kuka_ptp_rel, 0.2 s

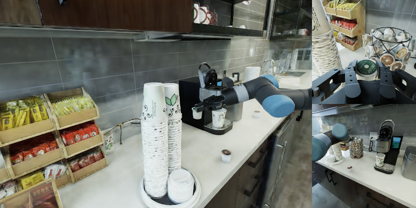R joints -217 -87 113 -133 -22 -72, 617 -5 275, 64 68 -36, 73 -69 0, 36. Camera 164 510 516, 81 -51 -31, -55 -83 -6

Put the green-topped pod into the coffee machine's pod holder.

PTP_REL {A1 0.03, A2 0.12, A3 -0.21, A4 0.61, A5 0.04, A6 -0.60}
GRIP(25.9)
